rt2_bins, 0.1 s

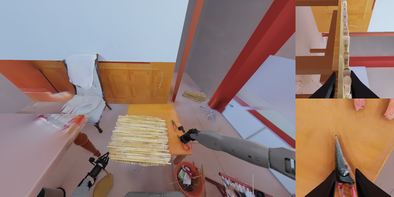R 510 -277 16, 23 11 -97, 43 -90 0, 30. L 392 394 11, 90 -44 0, 0 0 100, 22. Base. Camera 154 61 827, 77 0 -64, 0 -100 0

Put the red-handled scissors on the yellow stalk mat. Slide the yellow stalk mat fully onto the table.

0 128 127 130 127 128 127 255 128 128 128 128 128 129 255 128 128 128
